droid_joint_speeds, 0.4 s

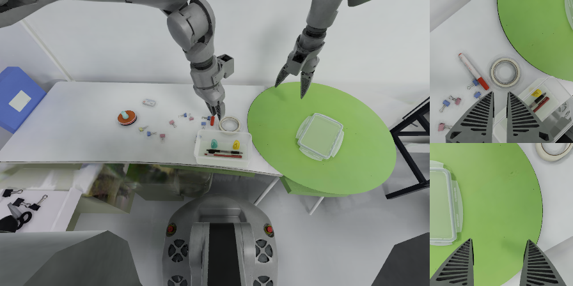R joints 54 -28 -138 -50 12 37 57, 635 -291 110, 8 -6 -99, 60 80 0, 106. L joints -49 30 108 -95 -130 59 31, 492 17 110, 12 -17 -98, -72 -69 3, 28. Base. Head 0 57. Camera 45 25 607, 54 0 -84, 0 -100 0

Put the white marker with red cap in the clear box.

[0.00, 0.00, 0.00, 0.00, 0.00, 0.00, 0.00, 0.10, 0.08, -0.06, 0.10, 0.44, -0.92, -0.76, 0.74, 0.76, 0.000, 0.000, 0.000, 0.00, 0.00]
